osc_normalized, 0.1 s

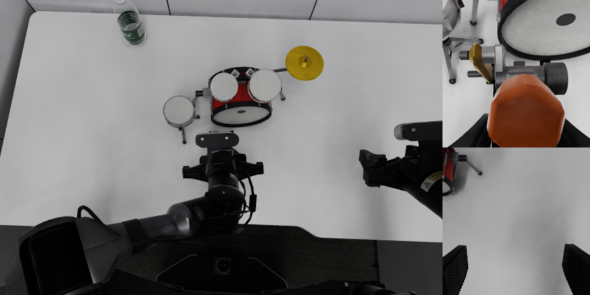R 268 -265 274, 56 11 -82, 16 -99 -2, 76. L 288 24 106, 59 4 -80, 12 -99 4, 45. Camera 100 16 864, 27 2 -96, 6 -100 0

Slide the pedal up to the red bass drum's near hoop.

[0.000, 0.000, 0.000, 0.000, 0.000, 0.000, -0.52, 0.015, -0.031, -0.056, 0.012, 0.015, 0.005, 1.00]
